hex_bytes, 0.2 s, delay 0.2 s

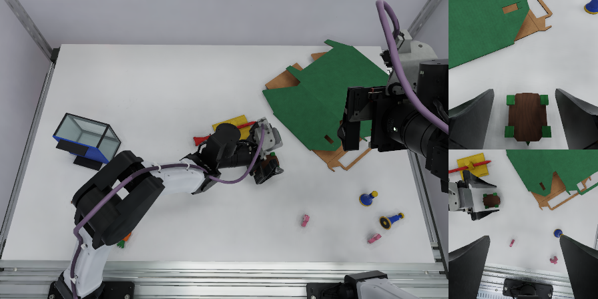R 258 508 276, -10 72 68, 99 2 12, 90. L 137 798 342, 93 28 23, 24 1 -97, 72. Camera 860, 0 91 42, 100 0 0

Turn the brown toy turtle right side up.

8008008008008008000008038027FB80080080032F
